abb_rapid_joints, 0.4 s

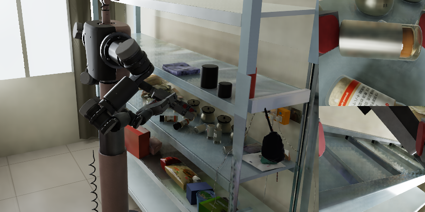R joints -145 81 -144 120 -14 9 -46, 306 -19 202, 67 74 -6, -71 61 -37, 106. L joints -76 -98 144 -90 37 25 -32, 492 -25 82, 66 -62 -42, -64 -76 11, 68. Torso joints 233. Base. Camera -513 -1775 869, 38 86 -34, 91 -41 0
T_ROB_R: MoveAbsJ [-144.9,80.8,-143.6,120.0,-14.3,9.2,-46.4], vmax, fine, tool0;
T_ROB_R: g_MoveTo 106.0;
T_ROB_L: MoveAbsJ [-76.2,-98.1,144.1,-90.2,37.0,25.2,-32.5], vmax, fine, tool0;
T_ROB_L: g_MoveTo 68.0;
Set_torso [233.3];
Set_base [0.0,0.0,0.0];

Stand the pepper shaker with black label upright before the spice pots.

T_ROB_R: MoveAbsJ [-144.5,81.3,-143.8,119.8,-14.3,8.7,-46.4], vmax, fine, tool0;
T_ROB_L: MoveAbsJ [-70.9,-99.2,139.9,-92.2,36.2,17.1,-35.1], vmax, fine, tool0;
T_ROB_L: g_MoveTo 15.6;
